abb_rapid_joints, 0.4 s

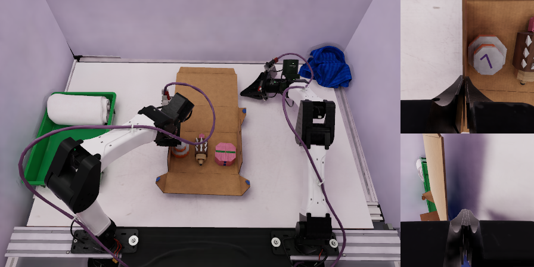R joints -1 154 122 -16 -61 35, 574 -158 31, 35 87 -35, 5 -39 -92, 0. L joints -39 95 71 -43 -20 -32, 305 120 92, 50 5 -87, -2 -100 -7, 3. Camera -178 9 943, 52 1 -85, 1 -100 0
T_ROB_R: MoveAbsJ [-0.6,153.7,122.4,-16.0,-61.0,35.5], vmax, fine, tool0;
T_ROB_R: g_MoveTo 0.0;
T_ROB_L: MoveAbsJ [-38.9,95.5,70.8,-43.1,-19.6,-31.9], vmax, fine, tool0;
T_ROB_L: g_MoveTo 2.6;

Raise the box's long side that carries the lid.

T_ROB_R: MoveAbsJ [2.8,153.8,120.0,-8.4,-58.0,42.1], vmax, fine, tool0;
T_ROB_L: MoveAbsJ [-38.9,95.6,70.5,-43.1,-19.8,-31.8], vmax, fine, tool0;
T_ROB_L: g_MoveTo 0.0;
